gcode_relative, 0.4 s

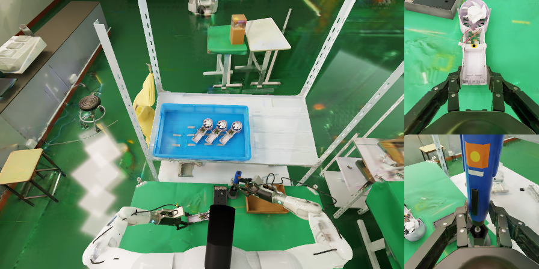R 493 -169 174, 55 75 -37, 80 -60 -1, 34. L 329 104 23, 15 -72 -67, -98 -21 0, 40. Camera -78 49 1335, 63 -1 -78, -1 -100 1

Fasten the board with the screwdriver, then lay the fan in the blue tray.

T1 G91 G1 X-0.9 Y28.3 Z35.9 A0.2 B-0.3 C3.4 S0.0
T2 G91 G1 X0.0 Y0.0 Z0.0 A0.0 B0.0 C0.0 S0.0
